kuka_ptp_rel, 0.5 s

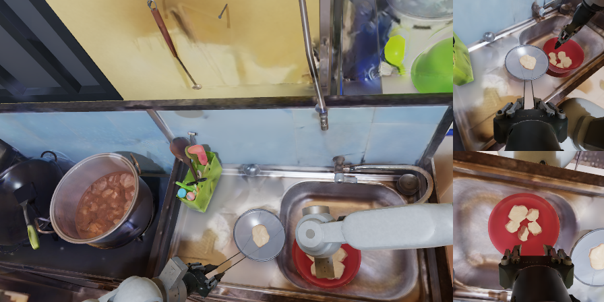R joints 7 50 -80 107 -37 1 -66, 404 -145 146, 20 -3 -98, 19 98 1, 52. L joints -29 -23 102 -122 -78 29 -7, 375 139 223, 29 -42 -86, -82 -58 0, 26. Camera 148 -70 1158, 54 10 -84, -18 -95 -24

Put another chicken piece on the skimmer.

R: PTP_REL {A1 -3.37, A2 -0.15, A3 -0.54, A4 -3.17, A5 -0.81, A6 -3.75, A7 2.08}
R: GRIP(53.4)
L: GRIP(0.0)
